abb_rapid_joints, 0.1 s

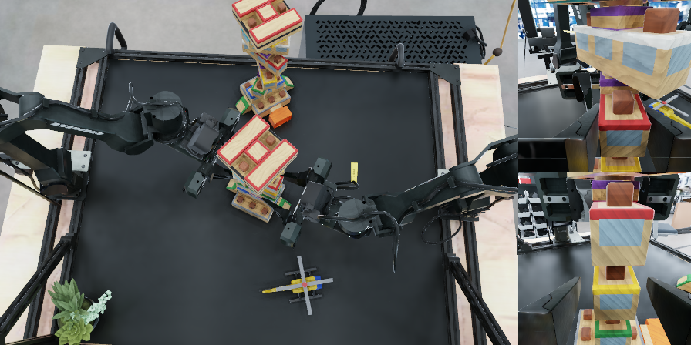R joints 18 100 34 55 40 8, -18 -30 146, 39 91 -14, 92 -39 -1, 57. L joints 15 90 37 43 37 7, 5 27 193, -39 -91 -14, -92 39 0, 31. Camera -223 -13 959, 28 2 -96, 5 -100 0
T_ROB_R: MoveAbsJ [17.8,99.7,33.7,54.9,40.1,7.5], vmax, fine, tool0;
T_ROB_R: g_MoveTo 56.5;
T_ROB_L: MoveAbsJ [15.0,90.3,37.4,42.9,36.8,6.8], vmax, fine, tool0;
T_ROB_L: g_MoveTo 31.2;

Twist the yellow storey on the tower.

T_ROB_R: MoveAbsJ [17.3,101.0,34.4,56.0,39.6,6.6], vmax, fine, tool0;
T_ROB_R: g_MoveTo 57.5;
T_ROB_L: g_MoveTo 0.0;
